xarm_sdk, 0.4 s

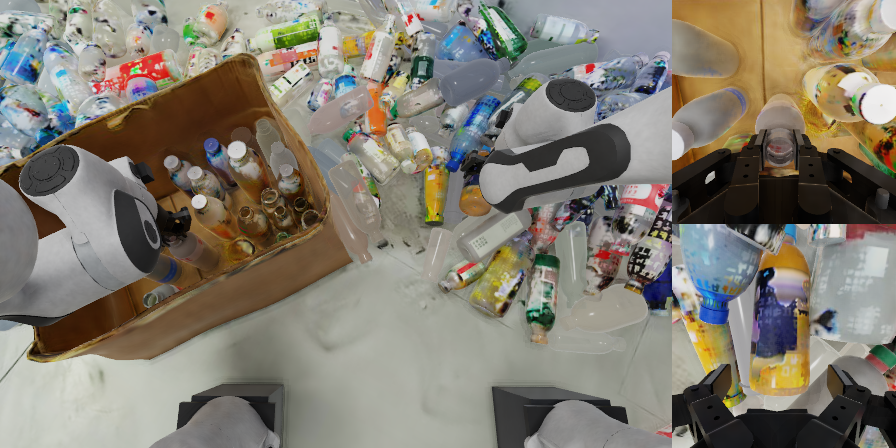R 514 -225 128, 0 0 -100, -29 -96 0, 84. L 357 436 219, 2 0 -100, 42 -91 1, 23. Camera 172 104 938, 29 2 -96, 1 -100 -1
right.set_servo_cartesian([513.8, -225.1, 127.6, -179.9, 0.1, -17.1])
right.set_gripper_position(845)
left.set_servo_cartesian([357.3, 436.1, 219.2, 179.7, -1.1, 25.1])
left.set_gripper_position(231)

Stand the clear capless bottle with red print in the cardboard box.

right.set_servo_cartesian([514.1, -224.9, 128.9, -179.9, 0.1, -17.1])
right.set_gripper_position(848)
left.set_servo_cartesian([357.7, 437.4, 216.2, 180.0, -1.3, 25.1])
left.set_gripper_position(52)
